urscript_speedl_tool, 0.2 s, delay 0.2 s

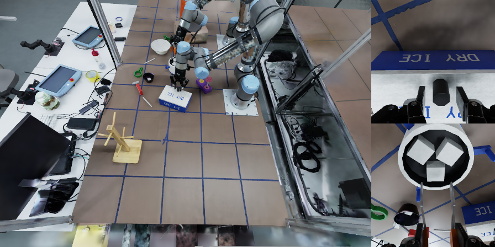R -44 814 1065, -36 81 -45, 78 1 -62, 43. L -7 910 780, -9 97 -23, 93 0 -36, 42. Camera 1014, 5 88 47, 100 -5 0

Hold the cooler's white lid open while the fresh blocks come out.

speedl(in_tool([0.000, 0.000, 0.000, 0.00, 0.00, 0.00]), a=5) # right
rq_move(133) # right
speedl(in_tool([-0.007, 0.000, -0.031, 0.00, 0.00, 0.00]), a=5) # left
rq_move(133) # left
